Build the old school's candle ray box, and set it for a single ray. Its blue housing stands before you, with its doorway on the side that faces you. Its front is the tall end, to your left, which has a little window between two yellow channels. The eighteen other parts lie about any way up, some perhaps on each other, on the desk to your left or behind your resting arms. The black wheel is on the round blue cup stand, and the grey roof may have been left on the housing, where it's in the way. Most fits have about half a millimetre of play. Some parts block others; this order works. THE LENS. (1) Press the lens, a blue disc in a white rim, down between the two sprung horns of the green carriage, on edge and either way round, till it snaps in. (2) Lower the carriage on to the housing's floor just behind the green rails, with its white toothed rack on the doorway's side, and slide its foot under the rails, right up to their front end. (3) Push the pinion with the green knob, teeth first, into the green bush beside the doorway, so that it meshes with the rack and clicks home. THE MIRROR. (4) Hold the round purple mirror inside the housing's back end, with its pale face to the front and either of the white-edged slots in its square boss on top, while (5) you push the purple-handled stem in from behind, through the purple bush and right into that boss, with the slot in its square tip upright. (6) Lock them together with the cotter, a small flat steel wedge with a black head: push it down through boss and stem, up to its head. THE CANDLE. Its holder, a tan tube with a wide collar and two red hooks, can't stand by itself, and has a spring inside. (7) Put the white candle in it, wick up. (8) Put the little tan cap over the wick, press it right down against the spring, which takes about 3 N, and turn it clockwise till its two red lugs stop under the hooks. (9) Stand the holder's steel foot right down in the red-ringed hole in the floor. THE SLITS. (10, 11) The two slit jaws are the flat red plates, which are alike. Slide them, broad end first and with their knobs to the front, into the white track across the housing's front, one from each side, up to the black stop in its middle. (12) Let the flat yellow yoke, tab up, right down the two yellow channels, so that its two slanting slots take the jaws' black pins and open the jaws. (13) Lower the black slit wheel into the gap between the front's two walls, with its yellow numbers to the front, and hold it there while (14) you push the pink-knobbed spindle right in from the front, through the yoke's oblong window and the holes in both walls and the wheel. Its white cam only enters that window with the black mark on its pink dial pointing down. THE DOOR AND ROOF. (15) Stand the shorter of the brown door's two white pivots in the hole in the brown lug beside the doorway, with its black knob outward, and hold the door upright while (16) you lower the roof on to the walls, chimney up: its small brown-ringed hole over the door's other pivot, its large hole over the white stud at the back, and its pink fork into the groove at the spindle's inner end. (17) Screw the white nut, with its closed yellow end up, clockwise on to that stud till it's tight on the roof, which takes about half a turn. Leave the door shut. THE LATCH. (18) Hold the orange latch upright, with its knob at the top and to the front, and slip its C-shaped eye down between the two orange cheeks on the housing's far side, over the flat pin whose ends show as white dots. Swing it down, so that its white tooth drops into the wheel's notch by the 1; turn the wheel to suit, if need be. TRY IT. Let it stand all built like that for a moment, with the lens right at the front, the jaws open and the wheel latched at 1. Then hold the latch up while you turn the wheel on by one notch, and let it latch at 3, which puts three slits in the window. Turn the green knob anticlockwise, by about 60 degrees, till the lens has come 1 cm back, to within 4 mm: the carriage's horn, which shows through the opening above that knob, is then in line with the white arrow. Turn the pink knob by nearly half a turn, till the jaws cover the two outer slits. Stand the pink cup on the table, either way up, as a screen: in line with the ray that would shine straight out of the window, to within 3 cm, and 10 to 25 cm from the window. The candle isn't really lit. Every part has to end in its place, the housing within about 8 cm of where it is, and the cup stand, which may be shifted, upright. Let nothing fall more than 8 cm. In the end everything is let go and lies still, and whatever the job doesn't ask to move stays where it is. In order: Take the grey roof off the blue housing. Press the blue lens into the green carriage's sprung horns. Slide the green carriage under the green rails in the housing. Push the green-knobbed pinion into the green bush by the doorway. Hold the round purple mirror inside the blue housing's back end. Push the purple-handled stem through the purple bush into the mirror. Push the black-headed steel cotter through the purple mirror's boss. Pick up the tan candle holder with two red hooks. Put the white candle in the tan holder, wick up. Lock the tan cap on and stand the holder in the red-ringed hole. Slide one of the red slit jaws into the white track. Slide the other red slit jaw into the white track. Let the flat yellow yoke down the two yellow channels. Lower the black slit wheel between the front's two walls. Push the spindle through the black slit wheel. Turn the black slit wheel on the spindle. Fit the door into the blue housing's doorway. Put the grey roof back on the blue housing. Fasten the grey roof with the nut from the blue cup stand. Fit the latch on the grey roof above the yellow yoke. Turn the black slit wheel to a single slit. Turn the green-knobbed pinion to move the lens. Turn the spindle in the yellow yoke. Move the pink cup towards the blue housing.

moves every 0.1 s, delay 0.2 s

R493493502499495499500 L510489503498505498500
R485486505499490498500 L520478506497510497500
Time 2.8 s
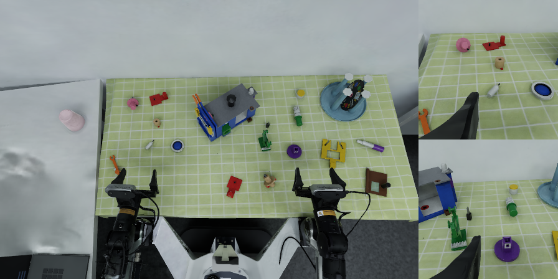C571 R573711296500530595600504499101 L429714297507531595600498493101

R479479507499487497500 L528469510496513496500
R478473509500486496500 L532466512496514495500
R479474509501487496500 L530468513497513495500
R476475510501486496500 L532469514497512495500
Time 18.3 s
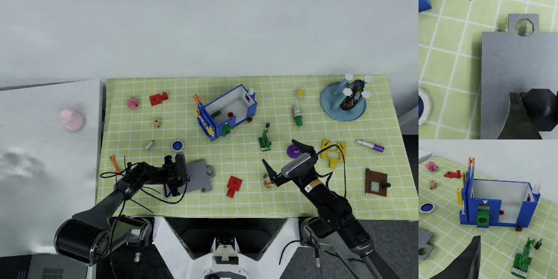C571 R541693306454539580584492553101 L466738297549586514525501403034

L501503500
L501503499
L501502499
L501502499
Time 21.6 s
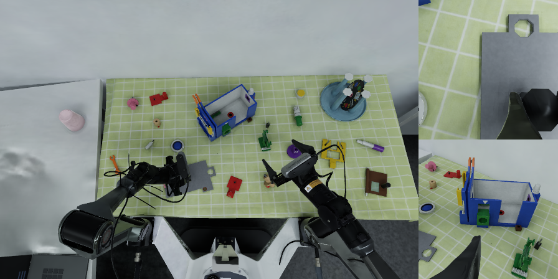C571 R541693306454539580584492553101 L466742297549586514527500404036

L501496505
L502495506
L502495506
L500493505
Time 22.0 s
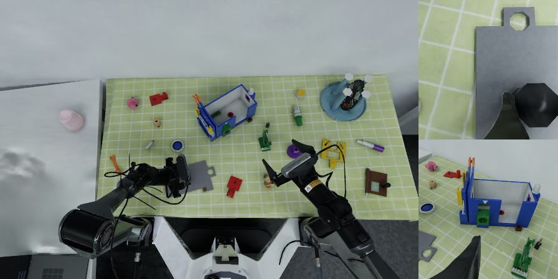C571 R541693306454539580584492553101 L466743296548587512526500403045

L498492503
L496489501
L495485499
L492479498
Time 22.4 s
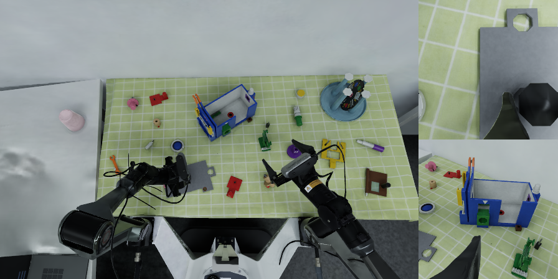C571 R541693306454539580584492553101 L465742297548587513526500403045

L489475496
L493481496
L497489497
L500495499
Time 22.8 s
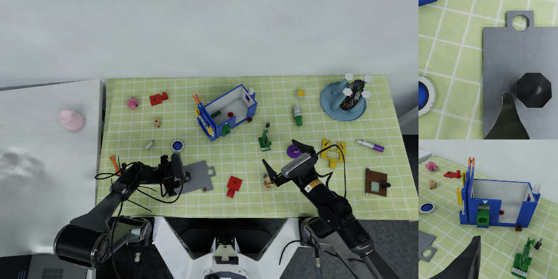C571 R541693306454539580584492553101 L462736296548587514526501404045

L501496500
L501496501
L501496501
L500497500
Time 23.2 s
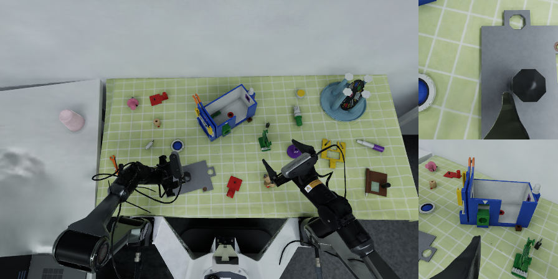C571 R541693306454539580584492553101 L462735296548587513526500403045

hold
hold
hold
hold
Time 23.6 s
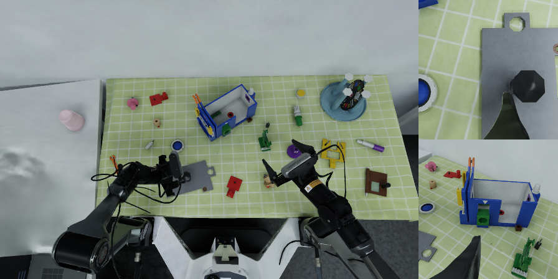C571 R541693306454539580584492553101 L462734296549586513526500404045

L507491510
L513482519500498500500
L520473528499496500500
L525470531498495501500
L528469533498494501491
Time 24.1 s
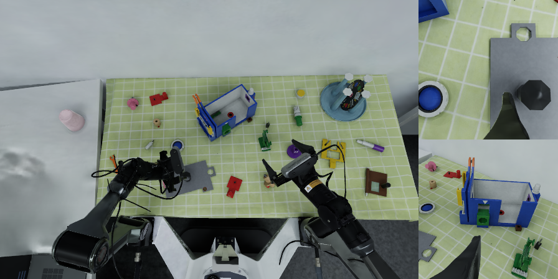C571 R541693306454539580584492553101 L464730300549586515528502404045

L530469533498494501491
L529474530498494500491
L528479528498494500495
L524485523498494501500
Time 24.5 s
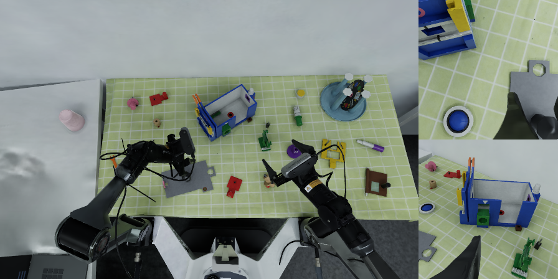C571 R541693306454539580584492553101 L474718312547586518534501406035

L524490525499494501495
L526494528499494500495
L525496528499495500500
L526501529500495500500
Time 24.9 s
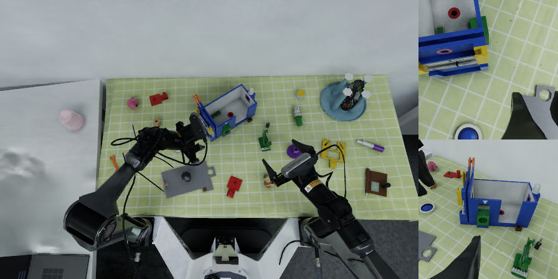C571 R541693306454539580584492553101 L482712321546587520540500408029

L528505531500495500500
L527507530500495500500
L528509532501495499500
L527510531502495499500
